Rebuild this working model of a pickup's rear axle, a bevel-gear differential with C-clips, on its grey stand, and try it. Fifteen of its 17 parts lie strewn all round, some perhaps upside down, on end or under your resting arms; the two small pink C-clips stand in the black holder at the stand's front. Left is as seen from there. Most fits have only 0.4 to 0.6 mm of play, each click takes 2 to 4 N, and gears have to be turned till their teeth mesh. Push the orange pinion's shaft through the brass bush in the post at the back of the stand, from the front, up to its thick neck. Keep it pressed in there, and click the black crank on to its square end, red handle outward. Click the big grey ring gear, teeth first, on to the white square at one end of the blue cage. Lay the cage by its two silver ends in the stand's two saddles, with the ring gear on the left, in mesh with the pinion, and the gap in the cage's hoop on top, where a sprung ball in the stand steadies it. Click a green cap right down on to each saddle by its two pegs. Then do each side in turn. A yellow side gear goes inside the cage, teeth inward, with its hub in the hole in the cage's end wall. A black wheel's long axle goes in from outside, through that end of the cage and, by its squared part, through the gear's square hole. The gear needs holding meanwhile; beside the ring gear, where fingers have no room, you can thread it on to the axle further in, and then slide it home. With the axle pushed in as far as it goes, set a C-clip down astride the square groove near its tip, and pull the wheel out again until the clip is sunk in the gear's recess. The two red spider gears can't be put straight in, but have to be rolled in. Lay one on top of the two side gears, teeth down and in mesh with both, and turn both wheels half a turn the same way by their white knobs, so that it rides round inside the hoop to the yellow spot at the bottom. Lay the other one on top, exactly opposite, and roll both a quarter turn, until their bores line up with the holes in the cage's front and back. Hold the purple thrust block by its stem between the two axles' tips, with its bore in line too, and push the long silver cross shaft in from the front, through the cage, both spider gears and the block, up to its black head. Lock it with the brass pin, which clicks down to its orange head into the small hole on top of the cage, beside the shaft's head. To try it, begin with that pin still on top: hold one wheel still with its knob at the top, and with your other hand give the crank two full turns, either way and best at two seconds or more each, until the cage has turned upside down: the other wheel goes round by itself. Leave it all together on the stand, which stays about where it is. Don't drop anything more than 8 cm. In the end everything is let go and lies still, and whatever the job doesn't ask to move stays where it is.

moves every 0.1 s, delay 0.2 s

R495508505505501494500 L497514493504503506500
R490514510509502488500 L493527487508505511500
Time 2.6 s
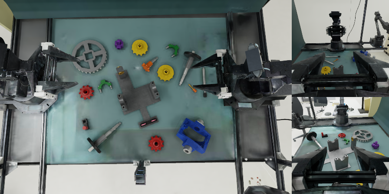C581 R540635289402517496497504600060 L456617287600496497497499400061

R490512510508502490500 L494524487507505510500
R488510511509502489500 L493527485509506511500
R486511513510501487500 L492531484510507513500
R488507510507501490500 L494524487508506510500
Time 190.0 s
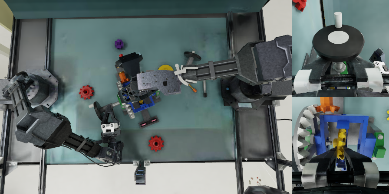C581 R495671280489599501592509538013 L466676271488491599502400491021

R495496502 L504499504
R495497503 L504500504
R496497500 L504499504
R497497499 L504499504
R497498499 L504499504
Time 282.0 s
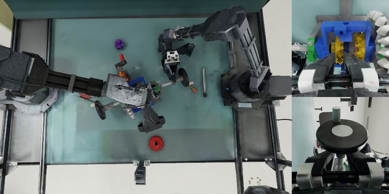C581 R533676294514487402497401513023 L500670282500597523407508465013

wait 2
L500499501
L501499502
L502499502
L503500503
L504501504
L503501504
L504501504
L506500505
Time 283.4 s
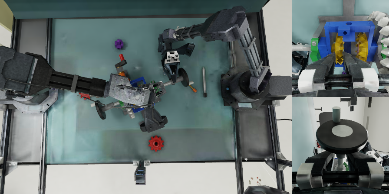C581 R533676294514487402497401513023 L501670282500597523407508465013

L499499500
L499499500
L501499502
L502499503
L504499503
L505499503
L506499503
L507499503
L505500503
L503500503
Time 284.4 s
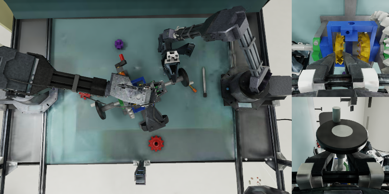C581 R533676294514487402497401513023 L503670283500597523407508465013

L502500502
L502500502
L502500501
hold
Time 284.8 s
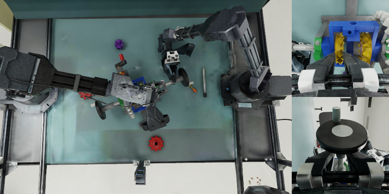C581 R533676294514486402497401513023 L503670283500597523407508465013

hold
hold
hold
R497500499500500501504
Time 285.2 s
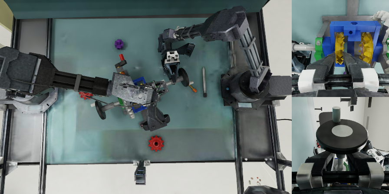C581 R533676294514486402497401513023 L503670283500597523407508465013

R496501498
R493501497
R492500496
R492500497502500500500
R493500497503500500500
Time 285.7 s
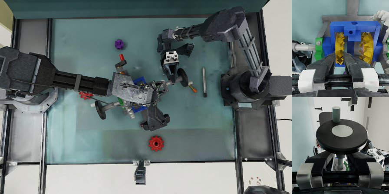C581 R531676293514487402498401513023 L503670283500597523407508465013

R493500497500500499500
R494499497496500498500
R494500497498500499500
R494500497502500500500
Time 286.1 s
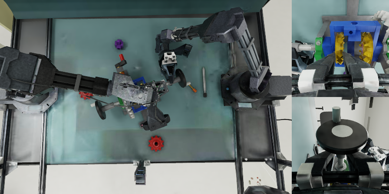C581 R529676292514486402498401514023 L503670283500597523407508465013

R494500497
R494499497501501500500
R495499497
R497499498
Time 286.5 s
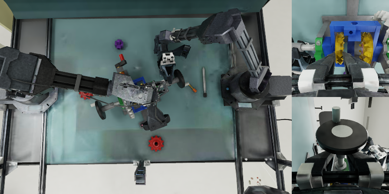C581 R528676292513487402498401513023 L503670283500597523407508465013

R497499499
R498499499
R498499499
R498499499
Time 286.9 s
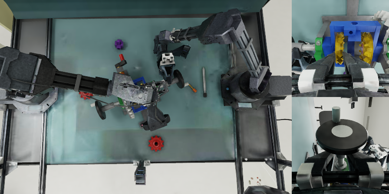C581 R528676292513487402498401513023 L503670283500597523407508465013

hold
hold
hold
hold
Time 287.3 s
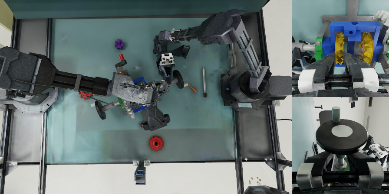C581 R527676291513487402498401513023 L503670283500597523407508465013

L500499500500500500509
hold
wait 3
R499500499501499500500 L500499500500500500514
R498500498502499501500 L500500500500500500505
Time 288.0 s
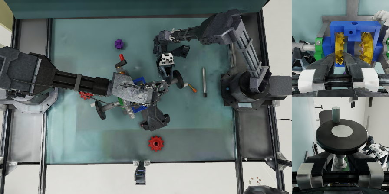C581 R527676291513487402498401513023 L503670283500597523407508465016

R497500498500500500500
R496499497497500499500
R495500497
R494501497499499500500
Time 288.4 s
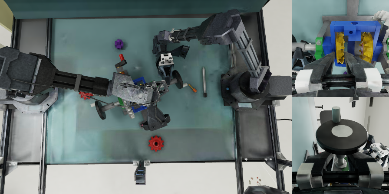C581 R526676291513487402497401512023 L503669283500597523407508465019

R496501498
R498501498
hold
hold
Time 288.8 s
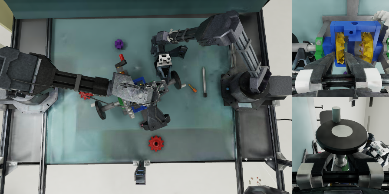C581 R525676290514488402497401512023 L503669283500597523407508465019

hold
R499501499
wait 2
R501501500
hold
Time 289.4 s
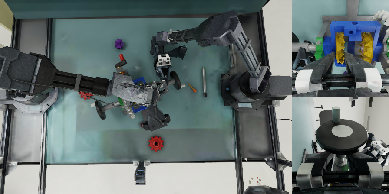C581 R524676290514487402497401513023 L503669283500597523407508465019

R498501499
R496501498
R494501497
R493500497
R493500497
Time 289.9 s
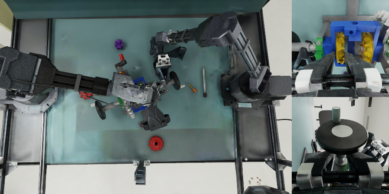C581 R523676290514487402498401513023 L503669283500597523407508465019

R493500497
R493500497
R492500497
R492500496
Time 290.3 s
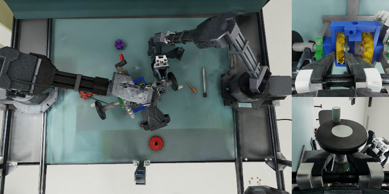C581 R521676289514486402498401513023 L503669283500597523407508465019

R492500496
R494500498
R497500499
R498500499
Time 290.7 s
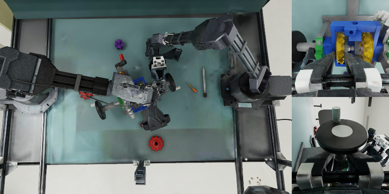C581 R519676288514486402498401514023 L503669283500597523407508465019

hold
hold
hold
hold
hold
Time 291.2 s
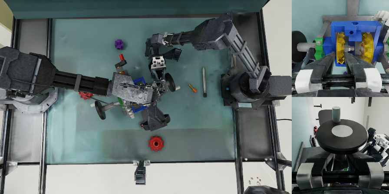C581 R519676288514486402497401513023 L503669283500597523407508465019

hold
R499500499
R500501500
R501500500500501500514 L500500500500500500492
L500500500500500500492
R502500500501500500496 L500500500500500500493
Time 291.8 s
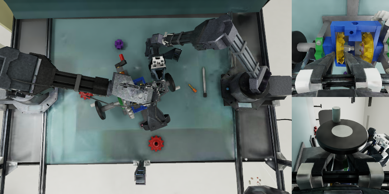C581 R518676288513486402497401513027 L503669283500597523407508465015

R503501501501500500491 L500500500500500500495
R503500501500500500495
R503500502
R503500502 L500500500500500500504
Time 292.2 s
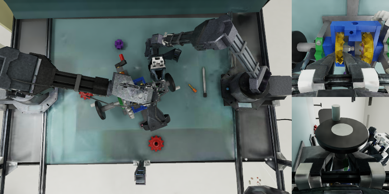C581 R518676288513486402498401513026 L503669283500597523407508465013

R503500501
R502500501
R502499502
L499499501494501498500
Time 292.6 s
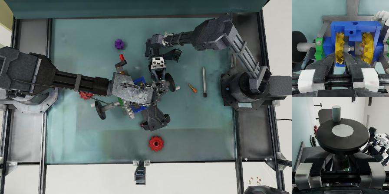C581 R519676288513486402497401514026 L503669283500597523407508465013

L499499503487501495500
L499499503486500494500
L499499502488499495500
L499499501490499496500
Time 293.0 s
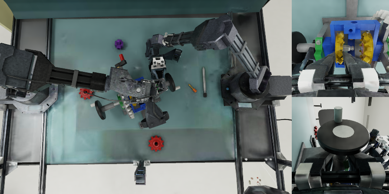C581 R519676288513486402497401514026 L503670284504599512407508465013

L499499502490500496500
L500499501493500497500
L500499500496500498500
hold
